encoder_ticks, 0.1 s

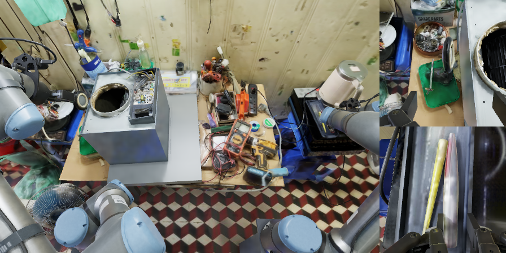R joints -119 -124 -102 -29 102 -38, 555 -774 11, 33 6 -94, 17 -99 0, 30. L joints -44 -53 -110 -85 70 39, 371 441 422, 49 1 -87, 2 -100 0, 87. Camera -108 -33 999, 55 3 -84, 3 -100 -1
697,642,887,1723,3212,1621,30,1543,1445,795,1085,2849,2495,87

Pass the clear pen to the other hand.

704,645,873,1741,3203,1657,30,1543,1445,795,1085,2849,2495,87
